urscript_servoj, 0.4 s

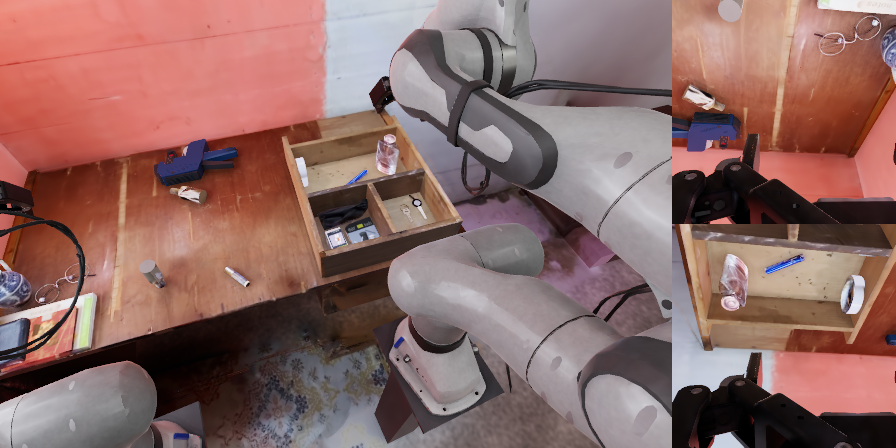R joints -4 -64 -7 -160 -2 126 -7, 350 -361 421, 51 2 -86, 0 100 2, 88. L joints 2 -64 8 -161 6 125 6, 344 362 402, 47 2 -88, -1 100 2, 88. Camera -199 0 857, 57 -23 -79, -38 -92 0
servoj([-0.0687, -1.1179, -0.1299, -2.7896, -0.0331, 2.1997, -0.1164]) # right
rq_move(0) # right
servoj([0.0384, -1.1189, 0.1470, -2.8134, 0.0982, 2.1819, 0.1133]) # left
rq_move(0) # left

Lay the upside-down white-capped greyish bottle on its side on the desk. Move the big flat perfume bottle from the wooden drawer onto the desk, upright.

servoj([-0.0172, -0.8547, -0.2615, -2.7665, -0.0554, 2.3780, -0.3009]) # right
rq_move(26) # right
servoj([-0.0402, -0.8184, 0.0687, -2.7193, 0.1482, 2.1227, 0.1662]) # left
rq_move(38) # left
